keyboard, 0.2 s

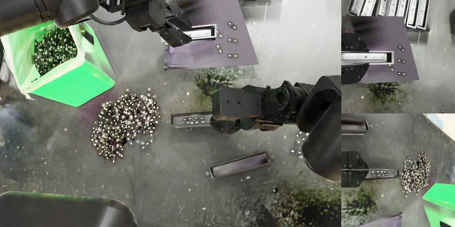R -129 837 148, -65 76 -1, -1 0 100, 2. L -193 804 344, 29 96 -1, -2 -1 -100, 22. Camera 884, -27 94 19, 96 27 0

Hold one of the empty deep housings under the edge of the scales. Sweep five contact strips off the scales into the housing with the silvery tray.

R> d1 f10 s10 x2 L> d20 w17 x22
